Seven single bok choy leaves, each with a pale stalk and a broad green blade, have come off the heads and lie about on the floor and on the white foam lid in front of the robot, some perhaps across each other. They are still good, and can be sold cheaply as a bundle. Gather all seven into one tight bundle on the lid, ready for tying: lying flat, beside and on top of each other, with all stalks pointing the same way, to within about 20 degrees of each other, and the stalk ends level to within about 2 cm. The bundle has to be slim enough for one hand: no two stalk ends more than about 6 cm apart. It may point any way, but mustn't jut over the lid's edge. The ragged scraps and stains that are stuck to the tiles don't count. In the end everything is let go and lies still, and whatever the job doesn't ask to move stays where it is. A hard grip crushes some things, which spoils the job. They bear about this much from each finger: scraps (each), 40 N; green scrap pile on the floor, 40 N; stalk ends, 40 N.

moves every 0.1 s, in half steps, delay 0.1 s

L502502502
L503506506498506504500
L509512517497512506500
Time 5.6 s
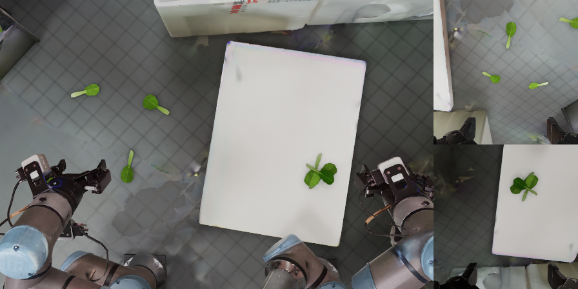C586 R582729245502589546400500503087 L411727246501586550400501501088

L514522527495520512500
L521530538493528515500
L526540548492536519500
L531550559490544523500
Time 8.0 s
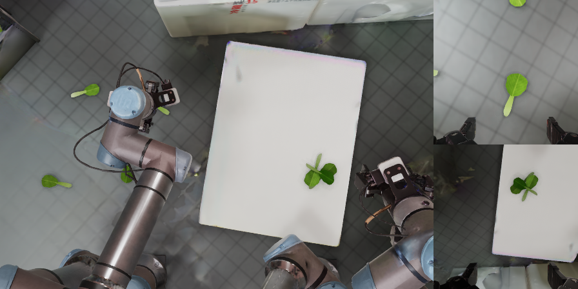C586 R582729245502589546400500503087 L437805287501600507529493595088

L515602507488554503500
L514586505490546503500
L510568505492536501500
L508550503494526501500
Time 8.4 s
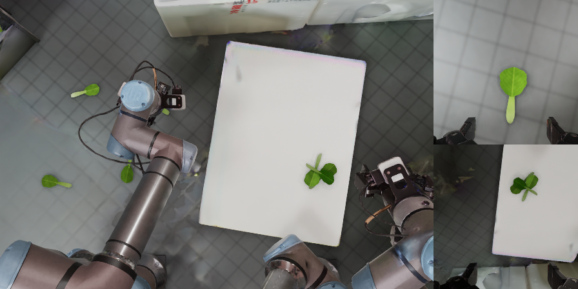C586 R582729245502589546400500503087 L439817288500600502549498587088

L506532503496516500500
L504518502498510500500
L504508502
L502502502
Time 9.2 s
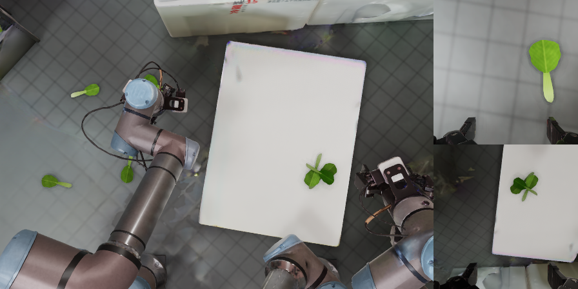C586 R582729245502589546400500503087 L439821288500600500555500583088

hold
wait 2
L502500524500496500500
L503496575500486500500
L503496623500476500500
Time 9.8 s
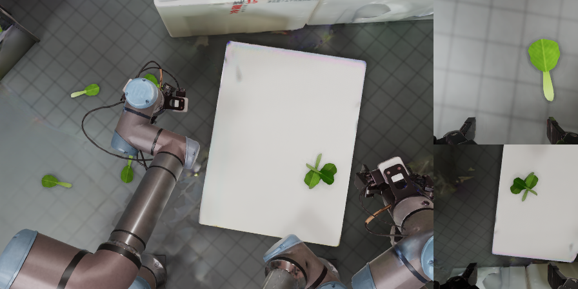C586 R582729245502589546400500503087 L440820290500600500555500583088

L498498634500474500500
L499498606500478500500
L496500570500486500500
L497500538498492500500
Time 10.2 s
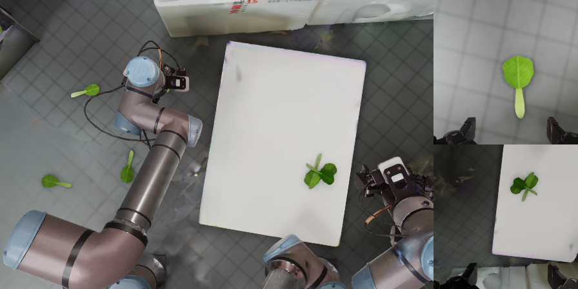C586 R582729245502589546400500503087 L440820305500600500547499588088

L496502518
L497502508
L496502502
hold
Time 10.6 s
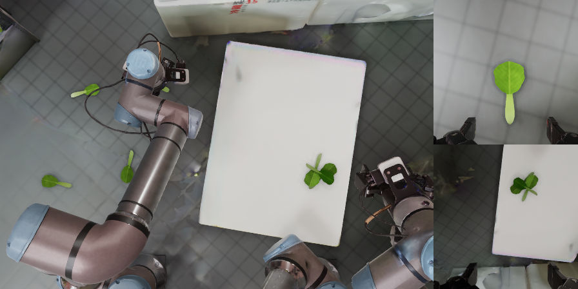C586 R582729245502589546400500503087 L440820307501600500545500589088

hold
hold
hold
hold
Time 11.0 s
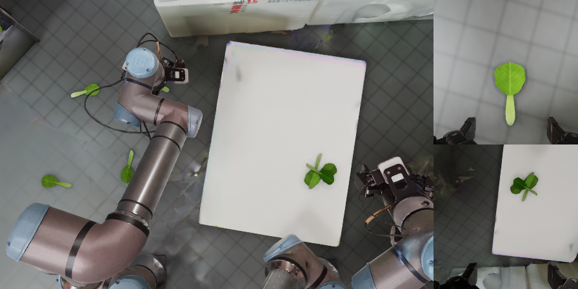C586 R582729245502589546400500503087 L439820307500600499545500589088

hold
L502512500
L502524500502498500500
L502534502
L502544502
L502548502500496500500
L502542500
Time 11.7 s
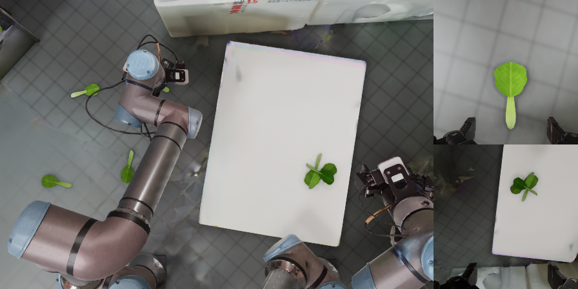C586 R582729245502589546400500503087 L439824307501600500544500590088

L502536500
L502532500
L502524500500500500467
L502520500500500500467
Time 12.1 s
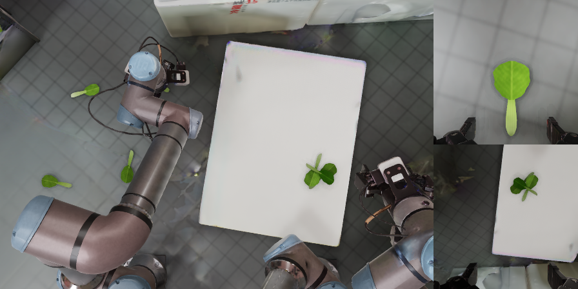C586 R582729245502589546400500503087 L439828307501600500543500590088

L502512500500500500460
L502508500500500500460
L502504500500500500460
L502504500500500500460
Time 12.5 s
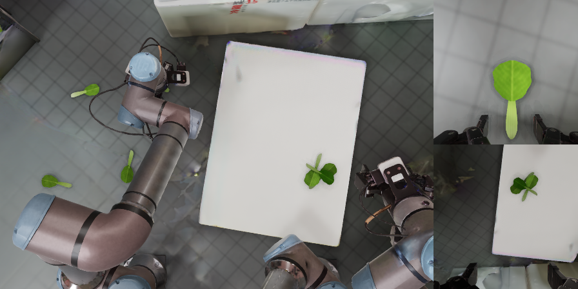C586 R582729245502589546400500503087 L439830307501600500543500590048

L502502500500500500460
L502502500500500500460
L502500500500500500466
L500500500500500500480
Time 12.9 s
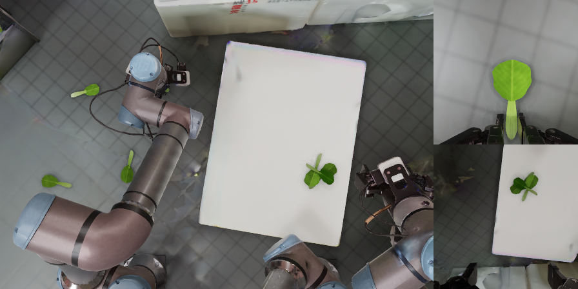C586 R582729245502589546400500503087 L440830307501600500543500590014

L500500500500500500486
L500500500500500500486
L500500500500500500486
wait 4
L500490500
L500480500
L500470500500484500490
L500460502500466500490
L500454504502450500490
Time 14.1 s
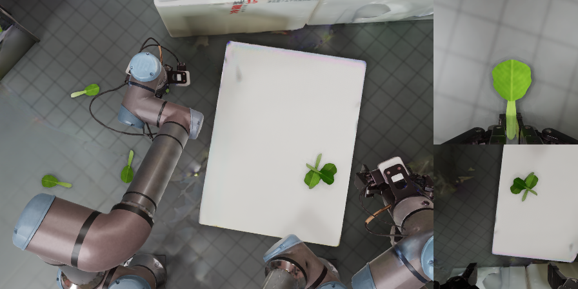C586 R582729245502589546400500503087 L440828307500600499540500592014

L500454502500440500490
L500452502500434500490
L500452502500432500490
L500452502500430500490
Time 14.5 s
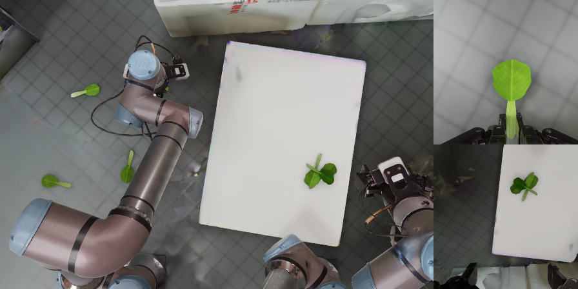C586 R582729245502589546400500503087 L440823307500600499516501599014

L500452502502430500490
L500454502502430500490
L500454502502430500490
L500454502500430500490
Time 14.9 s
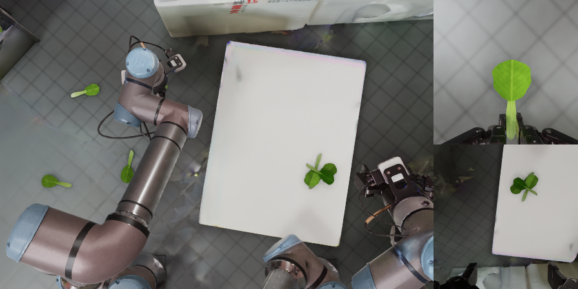C586 R582729245502589546400500503087 L440818307500600500487500599014

L500452502500430500490
L500462502500400500490
L500472502500370500490
L500482502500342500490
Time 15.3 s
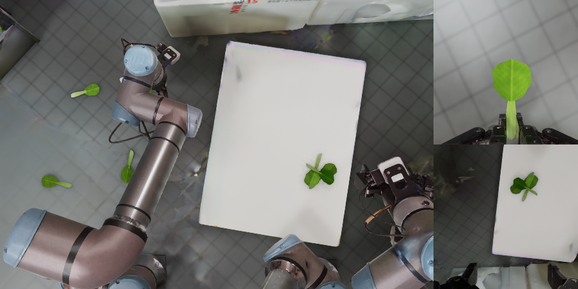C586 R582729245502589546400500503087 L440814307500600500453500588014

L500488502500322500490
L498492502500312500490
L498492502500306500490
L498494502500300500490
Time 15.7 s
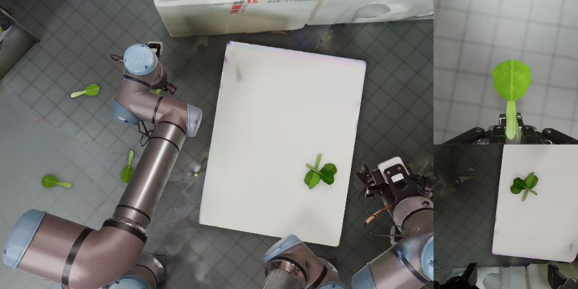C586 R582729245502589546400500503087 L440813307500600499407500538014

L498494502500294502490
L498494502500288502490
L498494502500282502490
L498494502502324500490
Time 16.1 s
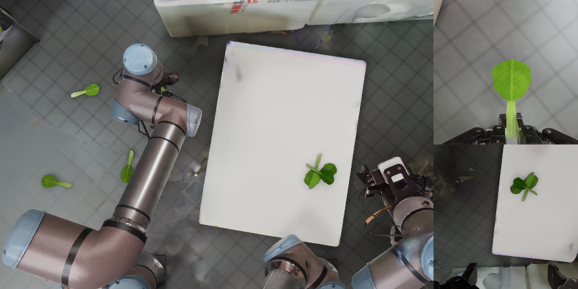C586 R582729245502589546400500503087 L440813307500600499405500468014

L498494502502364500490
L498494502502406500490
L498496502500444500490
L498496500500470500490
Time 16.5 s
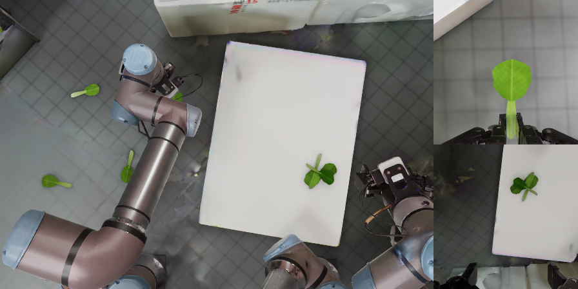C586 R582729245502589546400500503087 L440813307500600500435499424014

L498496502500486500490
L498496502500494500490
L498496502
L498496502
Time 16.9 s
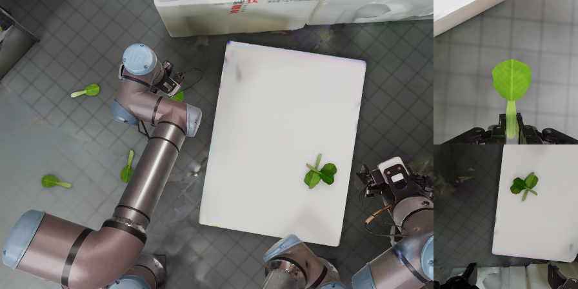C586 R582729245502589546400500503087 L440813307500600499439499421014

hold
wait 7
R499520506496492498500
R494576522487474493500
R479656538473444486500
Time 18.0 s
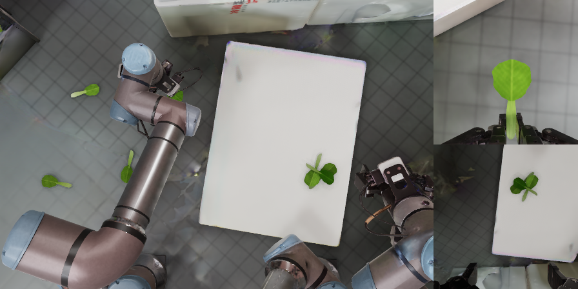C586 R582730245501589545400501501087 L439812307500600500439499421014

R454746548458412478500
R454716538464422481500
R425768526454402478500
R439702513465426483500
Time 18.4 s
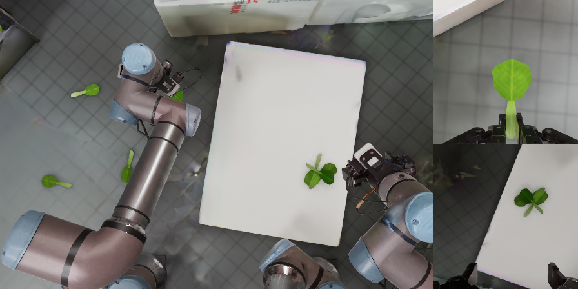C586 R577755251496595531405506469087 L439812307500600500439499421014

R412744494460408480500
R396762469456396478500
R412712468465414483500
R412704452465414483500
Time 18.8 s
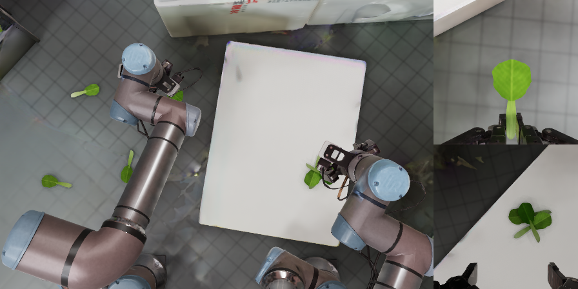C586 R567784250496599513424505435087 L439812307500600500439499421014

R428660452473432486500
R449612461481452490500
R468570473487470493500
R483538484492484495500
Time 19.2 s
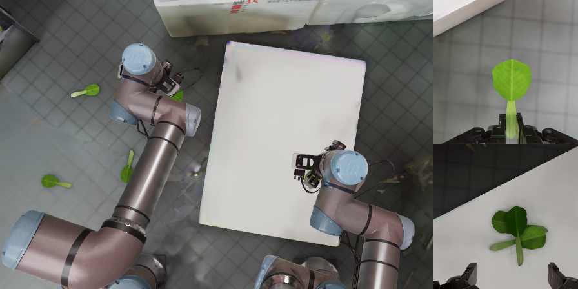C586 R559802245500600502444501417087 L440812307500600500439499421014

R491518491496492498500
R496510496
R498504498
hold
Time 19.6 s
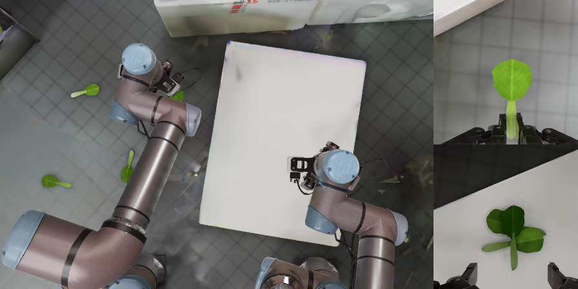C586 R558804244501600500447500415087 L440812307500600500439499421014

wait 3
L506500499500498500490
L524500496500494500490
L549498490500486500490
L580496483500478500490
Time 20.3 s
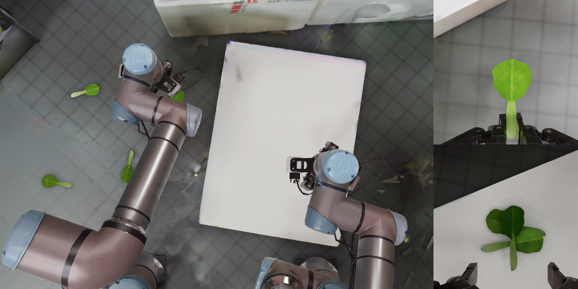C586 R558804244501600500447500415087 L441813307500600499440499420014

L611492476500468500490
L638490466500462500490
L656488458500456500490
L669488447500452500490
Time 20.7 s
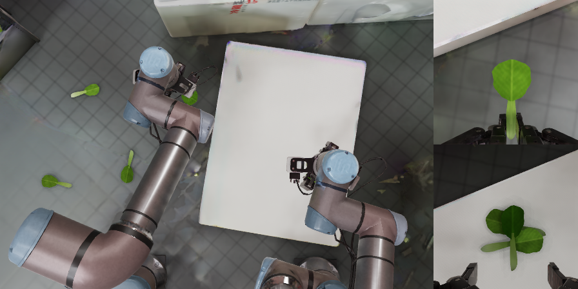C586 R558804244501600500447500415087 L455812304500600499452499412014

L676488437500448500490
L675488431500448500490
L669488427500450500490
L655488425500454500490
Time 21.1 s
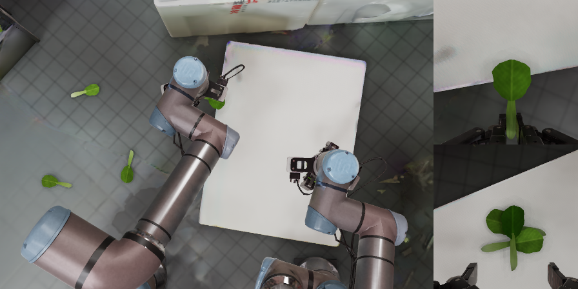C586 R558804244501600500447500415087 L476811296500600499471499404014

L635490430500458500490
L610490437500466500490
L580492453500474500490
L553494469500482500490
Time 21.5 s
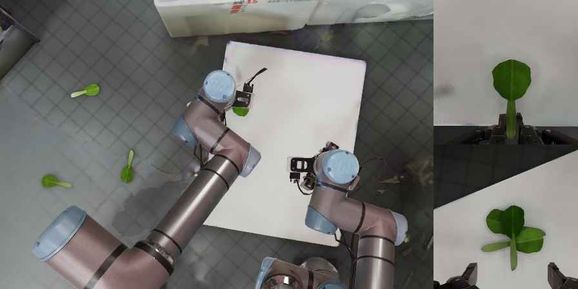C586 R558804244501600500447500415087 L492810288500600499487499401014

L530496481500490500490
L515498489
L507498495
L502498498
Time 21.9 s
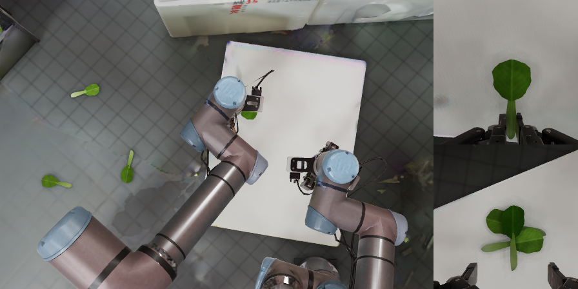C586 R558804244501600500447500415087 L495810286500600499492499400014

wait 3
R498514498 L506506499
R498524498 L512514499
R496536496500498500500 L518524498
R497544494 L522532498
